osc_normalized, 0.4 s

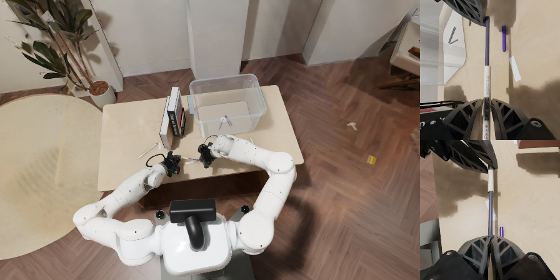R 460 -15 67, 11 53 -84, 98 -22 0, 4. L 477 104 64, 63 -48 -61, -63 14 -77, 9. Camera -114 -45 1360, 47 -2 -88, -6 -100 0

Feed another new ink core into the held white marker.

[0.025, 0.122, 0.000, 0.003, -0.001, -0.002, 1.00, 0.000, 0.000, 0.000, 0.000, 0.000, 0.000, 1.00]
